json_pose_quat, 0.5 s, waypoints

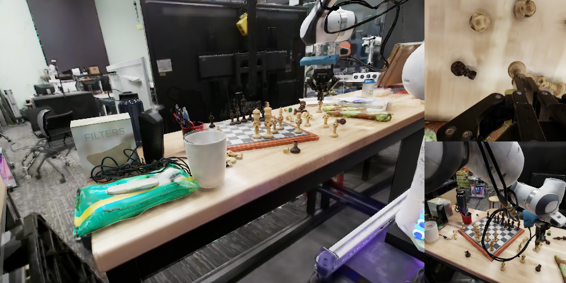R 478 -316 112, 1 1 -100, 98 18 1, 10. Camera -73 577 266, 82 -48 -32, -53 -85 -8
{"arm": {"position": [0.478, -0.316, 0.112], "rotation": [0.001, -0.639, -0.769, -0.006], "gripper": 0.010}}

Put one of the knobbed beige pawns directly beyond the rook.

{"arm": {"position": [0.464, -0.300, 0.131], "rotation": [0.001, -0.631, -0.776, 0.000], "gripper": 0.000}}
